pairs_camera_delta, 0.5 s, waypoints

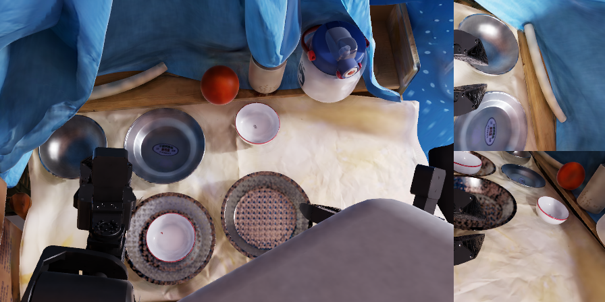R 148 103 874, -64 -22 73, 72 14 68, 19. L -213 16 860, -19 -51 84, 96 7 26, 27. Camera 887, 0 -34 -94

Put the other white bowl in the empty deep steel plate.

R: position x=+3 y=-47 z=-11 rotation rx=+3.1 ry=+8.0 rz=-5.5 grip=+1 | L: position x=+0 y=+0 z=+0 rotation rx=+0.0 ry=-0.1 rz=+0.0 grip=+1
